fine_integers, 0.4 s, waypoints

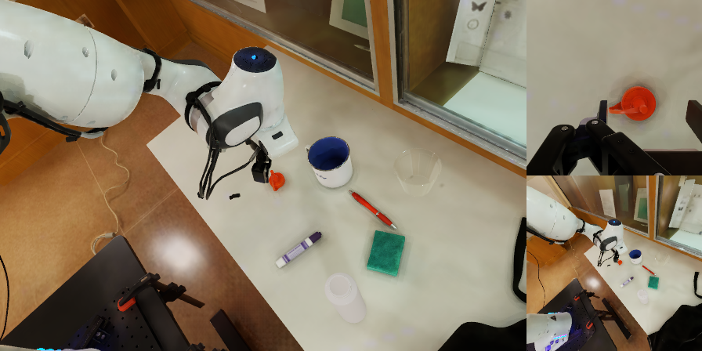R 586 97 69, -14 24 -96, 87 50 0, 73. Camera 411 -416 730, 18 60 -78, 69 -64 -34
58564,9679,6914,-14518,-24998,-2002,7324

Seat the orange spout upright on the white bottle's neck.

58561,9585,6865,-10034,-26949,-1410,7368
